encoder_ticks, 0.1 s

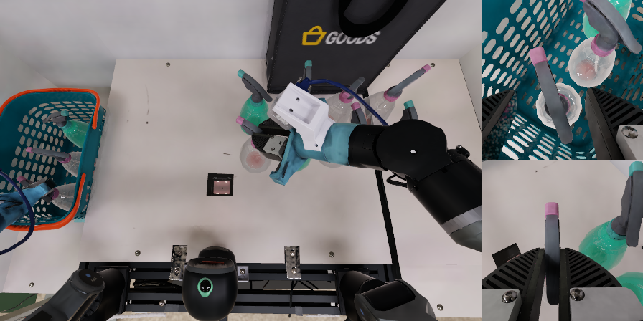R joints 17 79 -54 48 41 -70, 311 -63 182, 37 63 -68, 86 -51 0, 12. L joints 55 79 -26 -61 16 80, 212 497 41, 49 30 -82, 52 -85 0, 62. Camera 140 -26 583, 28 1 -96, 1 -100 -1
2240,2952,1435,2590,2513,1256,12,2673,2947,1755,1352,2235,2962,62

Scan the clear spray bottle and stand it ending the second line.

2240,2952,1436,2592,2512,1256,0,2673,2947,1760,1344,2241,2975,62
